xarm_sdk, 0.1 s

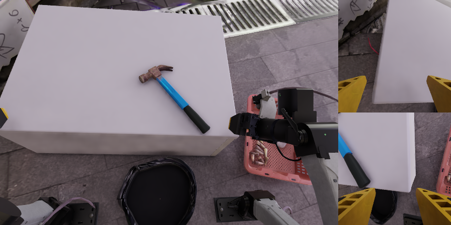R 233 -260 358, 43 28 -86, -6 -94 -34, 62. L 284 498 347, 77 -19 -61, 1 -95 31, 94. Camera 13 12 926, 43 -8 -90, -4 -100 7
right.set_servo_cartesian([233.2, -259.9, 358.3, -158.3, -23.0, -12.5])
right.set_gripper_position(560)
left.set_servo_cartesian([284.1, 498.1, 347.2, 152.7, -46.9, 21.0])
left.set_gripper_position(850)

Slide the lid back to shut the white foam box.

right.set_servo_cartesian([245.9, -260.6, 387.9, -156.5, -25.4, -13.2])
left.set_servo_cartesian([283.6, 507.0, 380.7, 157.6, -50.3, 17.9])
